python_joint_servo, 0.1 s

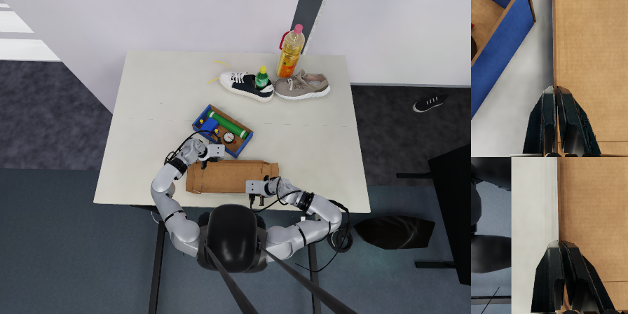R joints -53 -75 55 -39 43 47 40, 193 -76 43, -2 50 -87, 100 4 1, 2. L joints -72 50 -69 22 -28 23 -66, 327 87 37, 0 -49 -87, -100 -2 0, 3. Camera 14 4 1000, 33 0 -95, 6 -100 2
right.servo_j([-0.919, -1.306, 0.965, -0.683, 0.753, 0.812, 0.690])
right.gripper.move(0.002)
left.servo_j([-1.261, 0.869, -1.200, 0.382, -0.484, 0.410, -1.149])
left.gripper.move(0.003)

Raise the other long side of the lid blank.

right.servo_j([-0.951, -1.248, 0.996, -0.571, 0.693, 0.773, 0.758])
right.gripper.move(0.000)
left.servo_j([-1.287, 0.795, -1.207, 0.575, -0.449, 0.320, -1.198])
left.gripper.move(0.000)
